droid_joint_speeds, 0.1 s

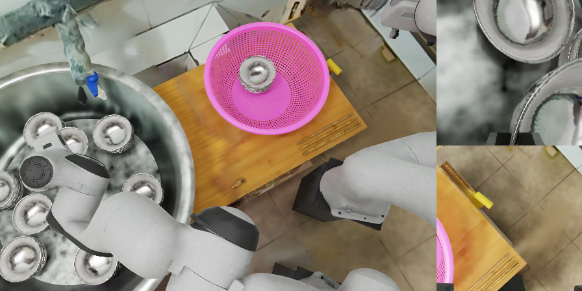R joints -53 -45 -27 -154 -21 111 63, 39 -511 343, -1 -1 -100, -99 -13 1, 78. L joints -1 56 -9 -74 -7 147 -4, 793 66 100, 28 -21 -94, 71 -61 35, 3. Camera 313 110 995, 11 -27 -96, -93 -37 0

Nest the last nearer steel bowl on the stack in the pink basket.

[0.00, 0.00, 0.00, 0.00, 0.00, 0.00, 0.00, 0.00, -0.06, -0.90, -0.02, -0.97, -0.09, 0.07, -0.08, 1.00]
